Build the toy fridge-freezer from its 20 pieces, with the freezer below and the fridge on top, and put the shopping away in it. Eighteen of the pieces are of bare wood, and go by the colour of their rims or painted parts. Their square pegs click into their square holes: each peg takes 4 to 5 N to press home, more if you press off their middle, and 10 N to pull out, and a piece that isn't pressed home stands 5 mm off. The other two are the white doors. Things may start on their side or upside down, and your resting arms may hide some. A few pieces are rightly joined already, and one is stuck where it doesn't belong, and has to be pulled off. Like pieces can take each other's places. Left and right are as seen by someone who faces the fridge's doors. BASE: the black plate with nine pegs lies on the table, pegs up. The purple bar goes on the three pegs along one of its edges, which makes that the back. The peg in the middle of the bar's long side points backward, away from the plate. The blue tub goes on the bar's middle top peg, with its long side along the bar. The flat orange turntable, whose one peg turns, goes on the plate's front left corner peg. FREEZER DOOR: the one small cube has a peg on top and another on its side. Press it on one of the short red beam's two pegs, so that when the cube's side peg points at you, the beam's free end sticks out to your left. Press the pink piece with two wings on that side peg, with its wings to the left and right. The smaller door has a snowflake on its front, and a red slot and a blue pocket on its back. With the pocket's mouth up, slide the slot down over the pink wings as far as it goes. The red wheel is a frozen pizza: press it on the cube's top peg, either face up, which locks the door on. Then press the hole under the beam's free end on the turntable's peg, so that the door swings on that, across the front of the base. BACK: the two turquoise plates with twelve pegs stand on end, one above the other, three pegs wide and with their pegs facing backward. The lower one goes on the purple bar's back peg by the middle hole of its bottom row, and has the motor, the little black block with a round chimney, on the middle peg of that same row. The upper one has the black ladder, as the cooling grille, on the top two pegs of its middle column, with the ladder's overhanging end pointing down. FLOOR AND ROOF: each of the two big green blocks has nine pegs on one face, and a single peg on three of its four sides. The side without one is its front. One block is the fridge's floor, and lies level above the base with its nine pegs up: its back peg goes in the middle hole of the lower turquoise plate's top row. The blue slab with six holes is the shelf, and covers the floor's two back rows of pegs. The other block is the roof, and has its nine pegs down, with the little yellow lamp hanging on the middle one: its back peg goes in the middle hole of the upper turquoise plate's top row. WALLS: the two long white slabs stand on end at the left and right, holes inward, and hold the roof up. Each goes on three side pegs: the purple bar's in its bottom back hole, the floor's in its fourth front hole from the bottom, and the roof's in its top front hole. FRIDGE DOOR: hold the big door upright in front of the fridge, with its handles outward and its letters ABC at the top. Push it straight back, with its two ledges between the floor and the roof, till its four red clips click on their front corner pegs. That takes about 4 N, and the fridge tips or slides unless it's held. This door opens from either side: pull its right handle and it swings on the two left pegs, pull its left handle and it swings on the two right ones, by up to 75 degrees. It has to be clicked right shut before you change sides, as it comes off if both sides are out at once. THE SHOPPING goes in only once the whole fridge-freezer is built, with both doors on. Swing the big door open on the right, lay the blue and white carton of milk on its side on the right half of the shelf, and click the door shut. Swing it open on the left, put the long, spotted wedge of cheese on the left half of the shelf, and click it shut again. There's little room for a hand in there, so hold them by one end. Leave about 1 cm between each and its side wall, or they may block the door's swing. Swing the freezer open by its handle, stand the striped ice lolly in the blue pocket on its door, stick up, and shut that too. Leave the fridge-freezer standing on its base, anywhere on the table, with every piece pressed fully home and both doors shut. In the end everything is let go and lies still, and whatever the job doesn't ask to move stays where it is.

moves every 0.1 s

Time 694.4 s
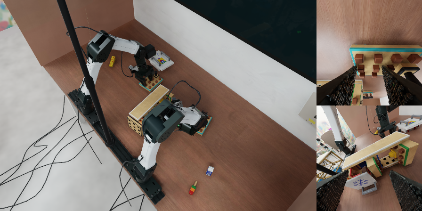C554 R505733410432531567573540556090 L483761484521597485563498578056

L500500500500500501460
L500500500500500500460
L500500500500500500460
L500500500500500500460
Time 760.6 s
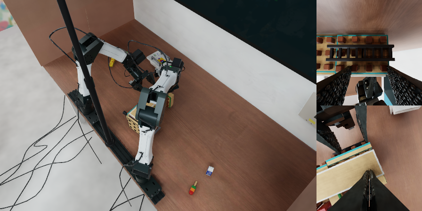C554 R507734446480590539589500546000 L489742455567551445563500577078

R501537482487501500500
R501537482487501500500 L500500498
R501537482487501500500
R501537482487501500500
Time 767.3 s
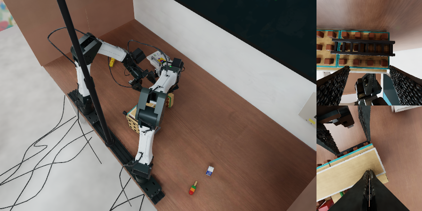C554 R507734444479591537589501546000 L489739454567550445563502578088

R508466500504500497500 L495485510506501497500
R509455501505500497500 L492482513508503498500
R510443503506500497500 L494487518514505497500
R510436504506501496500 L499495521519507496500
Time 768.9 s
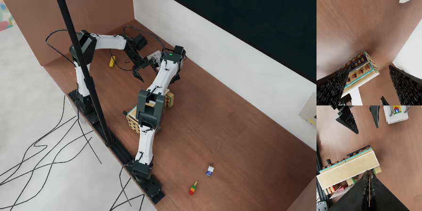C554 R507716444480591537589502545000 L488736475555580477581454536088

R507489501503500498500 L498511522528514502500
R507489500502500498500 L497511521528514503500
R507489500502500498500 L495511520527514504500
R507489501503500498500 L494511519527513504500
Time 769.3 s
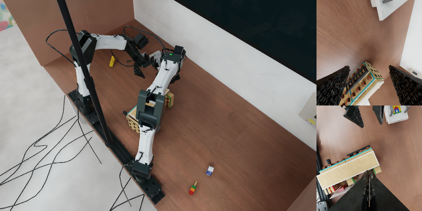C554 R507716444480591537589502545000 L489738483554584493584447514088

R507489501503500498500 L493511519527513504500
R507489500502500498500 L493511518527513504500
R507489500502500498500 L493510518527513505500
R507489501503500498500 L493509518527513505500
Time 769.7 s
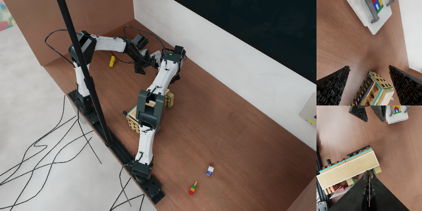C554 R507716444480591537589502545000 L489739489554584509584446491088

R507489501503500498500 L493509518527513505500
R507489500502500498500 L492508519527513505500
R507489500502500498500 L490509520527512506500
R507489501503500498500 L490509520527512506500
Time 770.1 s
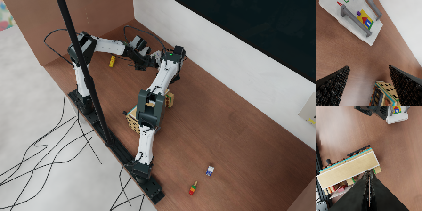C554 R507716444480591537589502545000 L490740495557579523582450471088

R507488501503500498500 L490510520526512507500
R507489500502500498500 L490512519526512507500
R507489500502500498500 L489515520525511508500
R507489501503500498500 L487517520525511509500
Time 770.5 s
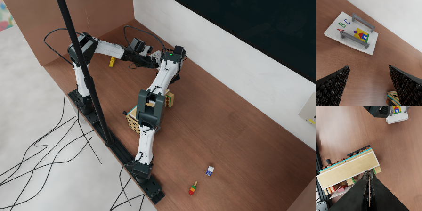C554 R507716444480591537589502545000 L491740502561569538576462447088

R507489501503500498500 L487518521524510509500
R507489500502500498500 L487521520524510509500
R507489500502500498500 L487525519523510510500
R507489501503500498500 L488528517522511511500
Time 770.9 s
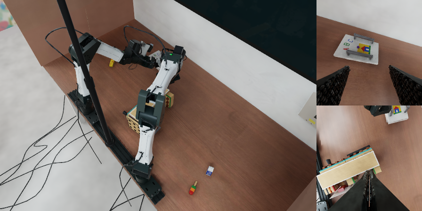C554 R507716444480591537589502545000 L491740510566556550570478432088

R507489501503500498500 L489528517521510511500
R507489500502500498500 L490526510515508510500
R507490500 L493525506509505509500
R507491500 L497521505505504507500
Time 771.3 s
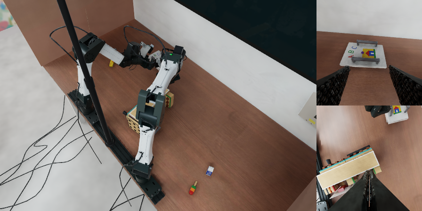C554 R507716444480591537589502545000 L490742514568550554565493425088

R506491499 L498519506504503506500
R506492498 L500516507503502504500
R506493498501500498500 L502510509504502503500
R506494498 L503508510504501502500
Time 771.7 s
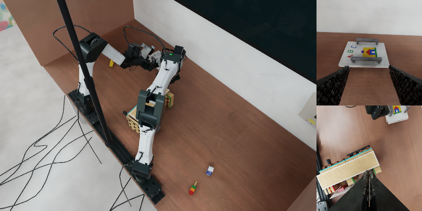C554 R507716444480591537589502545000 L491745516568550554564496423088

R506494497 L504506511504501502500
R506494497 L502507509503501502500
R506495497 L500508506502501502500
R506495497 L498508505
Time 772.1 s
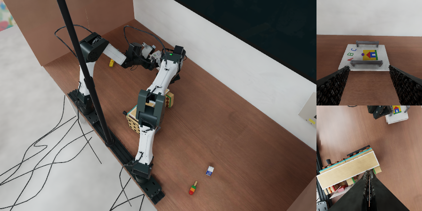C554 R507716444480591537589502545000 L492744517568549555564498423088

R506494497 L498508504
R506494497 L498508504
R506494497 L498508504
R506494497 L498508504
R506494497 L498508504
R505495498 L498507503
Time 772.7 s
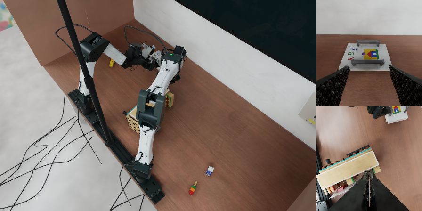C554 R508716444480591537589501545000 L492746518568549555564499423088

R504495498 L500503502
R502495499
R501494499
R501494499
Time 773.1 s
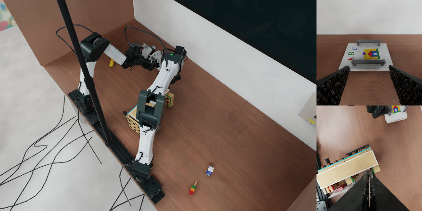C554 R508716444481591537589500545000 L492746518568549555563500422088

R501495499
R501494499
R501494499
R501494499
R501494499
R501494499
R501494499
R501494500
R501494500
R500494501
R500494500
R500494500
R500494500
R500494500
R500494500
R500494500
R500494500
R500494500
R500494500
R500494501
R500495501
R500496501
R500496501
R500497501
R500496501
R500497501
R500497501
R500496501
R500497500
R500497501
R500497501
R500497500
R500497500
R500497501 L501502502
R500497501 L502504504501500499500
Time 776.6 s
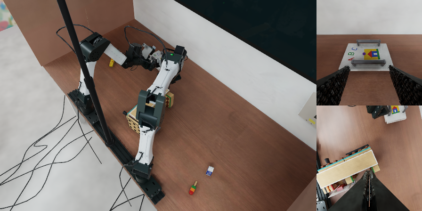C554 R509715443481591538589500545000 L492747519568549555563500422088

R500497501 L502504504
R500497501 L501504502
R500497501
R500497501
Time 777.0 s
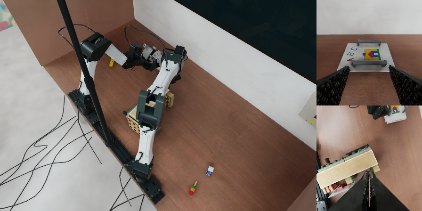C554 R509715443481591538589500545000 L493748519568548555563500423088

R500497501
R500497501
R500497501
R500498501
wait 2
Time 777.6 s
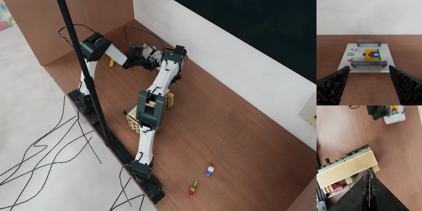C554 R509715444481590538589499545000 L493748519568548555563500423088

L501501499
L503501499
L504502499
L504501499
L504501499
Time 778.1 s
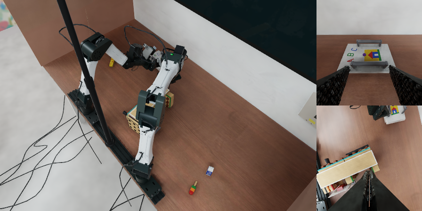C554 R509715444481590538589499545000 L493748520568548555563500423088

L504501499
L506503501
L508505502
L507504502
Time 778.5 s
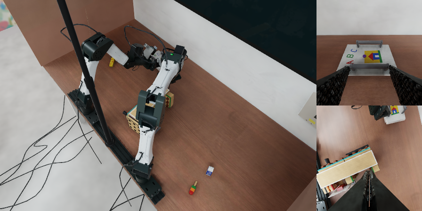C554 R509715444481590538589499545000 L495749521568548555563500423088

L506504501
L507504502
L507504502
L507504501
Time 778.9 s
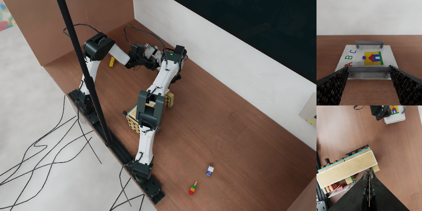C554 R509715444481590538589499545000 L496750523568548555563500423088

L506504501
L506502501
L505502500
L504502498
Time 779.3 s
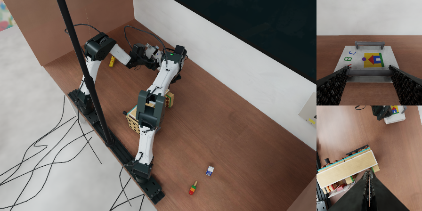C554 R509715444481590538589499545000 L497751524568548555563500423088

L503502497
L502502497
L503501497
L503501497
L502501497
L502501497
L502501497
L502501497
L502501497
L502501497
L502501497
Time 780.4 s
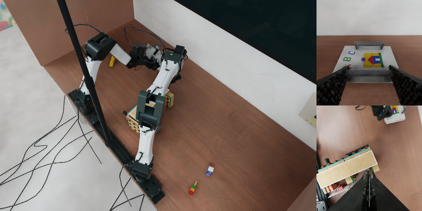C554 R509715444481590538589499545000 L498751524568548555563500422088

L502501498
hold
hold
hold
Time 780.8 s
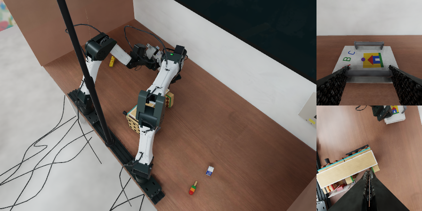C554 R509715444481590538589499545000 L498751523568548556564500423088

L499501500500501500460
L498501501500501499460
L499501501500501499460
L499501500500501500460
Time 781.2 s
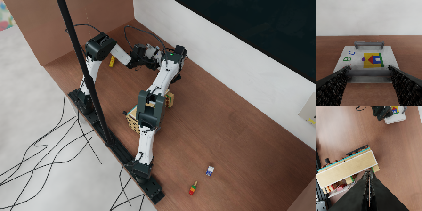C554 R509715444481590538589499545000 L498751524568548556564500423085

L498501500499501500460
L498501500
hold
hold
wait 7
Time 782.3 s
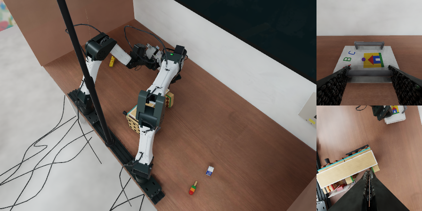C554 R509715444481590538589499545000 L498751524568548556563500423085

hold
hold
hold
R504502486500507500500 L502488497501501500490
R509504472501514500500 L503475496
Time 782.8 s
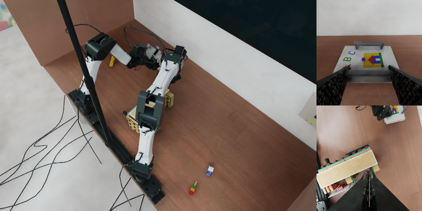C554 R509715442482590540590498544000 L498751523568549555563500422085

R512504461502521500500 L508463494500500499490
R516504458502525500500 L513452494500498498490
R514507463501523500500 L526448492501496497490
R513511467500521501500 L535444490502494496490
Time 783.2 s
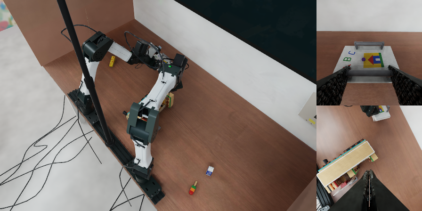C554 R513711430494587549597493524000 L501748517566558548561496421085

R512513471500520502500 L539441491503493495490
R512513471500520502500 L537445491504491495490
R512512470500520502500 L536449491504489495490
R512512471500519501500 L534456491503488496490
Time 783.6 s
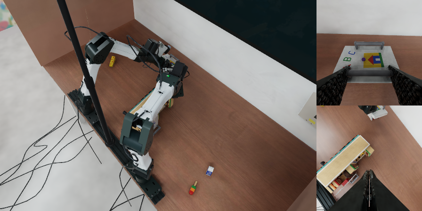C554 R516711422503585552599492506000 L513740509564562545562493422085

R513512471500519501500 L533461488503488497490
R513514471500519501500 L531467487503488497490
R513514471500519501500 L530475485503488498490
R513514471500519502500 L528481483503488499490
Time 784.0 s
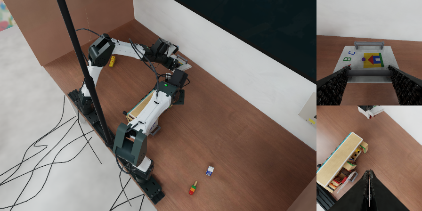C554 R519710413513583555599492490000 L524734500561564546565492424085

R513513471501519502500 L528482481504488499490
R514514472501519501500 L527480481504488498490
R513514472501519501500 L526480479505488498490
R513515471500519502500 L524480478506488497490
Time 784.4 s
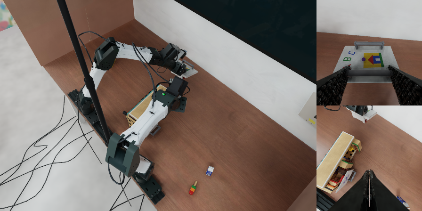C554 R523710404523580555596491473000 L533733489557568547568493427085

R513515471500519502500 L523482478506488497490
R513514471501519502500 L521484476507488497490
R513514471501519502500 L520485475507488496490
R513514472501518502500 L518486475508488496490
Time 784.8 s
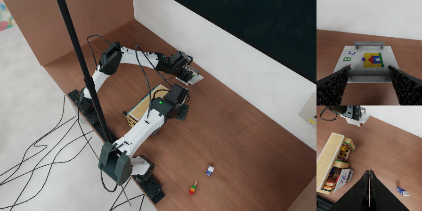C554 R526709395533578554590492456000 L540734476554568549571495430085

R513515472501518502500 L517486474508489496490
R513515472501518502500 L515487473508489495490
R513515472501518502500 L514488473509489495490
R513515472501518502500 L513489472509489494490
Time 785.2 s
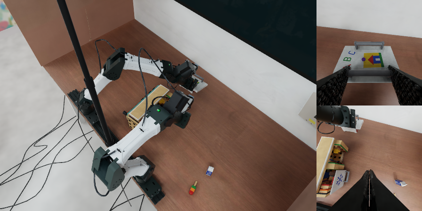C554 R529709388541575551582493443000 L545735464552568552573497431085

R513515472501518502500 L512490471510490494490
R513515472501518502500 L510490472510490494490
R512515472501518502500 L509490471510490493490
R512515472501518502500 L508491471510490492490
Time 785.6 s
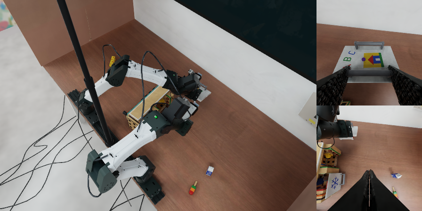C554 R533708379551573546571495430000 L548738451551566555574498433085

R512515472501518502500 L506491471511490492490
R513516471502518503500 L504493470511491492490
R512516471502518503500 L503494470511491491490
R512515472502517503500 L503495470511491491490
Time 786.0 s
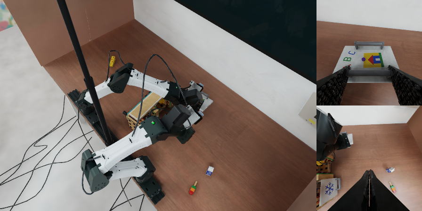C554 R537707368561569538556497417000 L550742435552563558575500434085

R508514483501512503500 L502497474511492490490
R505516492500507504500 L501498479511492490490
R502517497499504504500 L500497485510492490490
R502517497499503504500 L500497490510492491490
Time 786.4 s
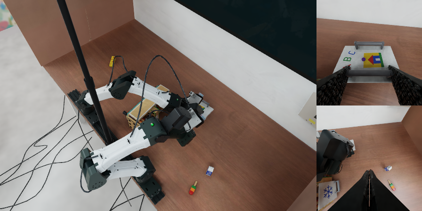C554 R537707366563569536551498414000 L550748425552559561576500435085

R503517497499503503500 L502493493509493491490
R503515497499503503500 L503491497509494491490
R503513497499503503500 L503491500508494492490
R503512498499503503500 L502494502508495493490
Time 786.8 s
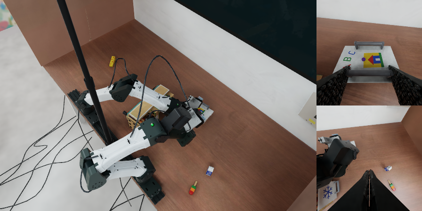C554 R538707366563569536551498414000 L550749422553556563577499436085

R503511498499503502500 L502496503507495494490
R503510498499503502500 L501499503507495495490
R503509498499503502500 L499502503507495496490
R503509498500502502500 L499503503507496496490
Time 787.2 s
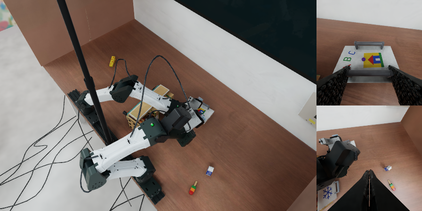C554 R538707366564569535550498414000 L551750422554554565577498437085

R503509499 L499503503506496497490
R503509499 L498503504505496498490
R503510500 L497502504505496498490
R503509500 L497502504506496498490
R503510500 L497503504506497498490
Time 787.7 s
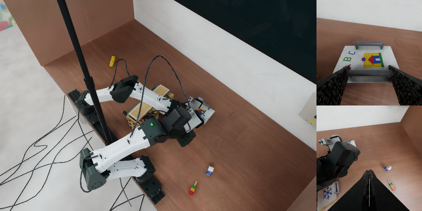C554 R538707365564568535550498413000 L551750422554553565578497437085

R503510500 L497502504506497498490
R503510500 L496503504506497499490
R503510500 L496503504506497500490
R503510500 L496503504506496500490
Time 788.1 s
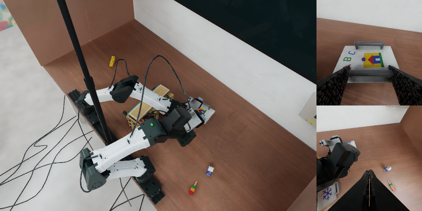C554 R538707366564568536550498413000 L551750422555553565578496437085

R502511499499502503500 L496502504506497499490
R501510499499501503500 L496502504506497499490
R501508499 L496503504506497499490
R500506499 L496503504505497499490
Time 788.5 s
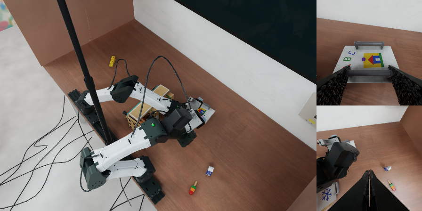C554 R539708365564569535549498413000 L551750422555553565578496437085

R500506500 L496503504505497499490
R500506500 L496503504505497499490
R500506500 L496503504506497500490
R500506500 L496503504506497500490
R500506500 L496502504505497500490
